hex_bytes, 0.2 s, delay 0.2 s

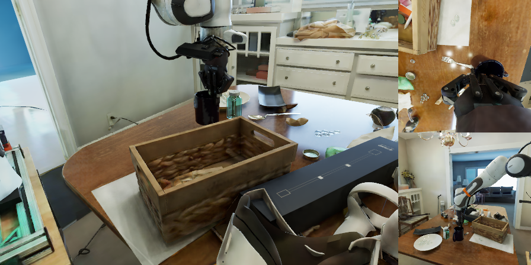R 37 270 752, -3 100 0, -67 -2 75, 7. Camera 388, -3 45 89, 100 6 0

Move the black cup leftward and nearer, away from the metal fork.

87D92282080D7FB7FAFE8
